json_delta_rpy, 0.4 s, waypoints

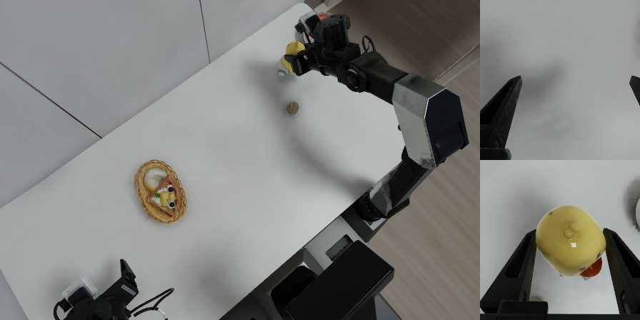R 456 -393 136, 75 -9 -65, -12 -99 0, 54. L 298 316 132, 71 3 -71, 4 -100 0, 91. Camera 173 33 839, 20 -16 -97, -63 -77 0

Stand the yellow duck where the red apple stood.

{"right": {"position": {"x": 44.0, "y": 38.9, "z": -17.7}, "rotation": {"roll": 0.2, "pitch": 1.3, "yaw": 3.1}, "grip": 0.14}, "left": {"position": {"x": -0.1, "y": 0.2, "z": -0.1}, "grip": 1.00}}
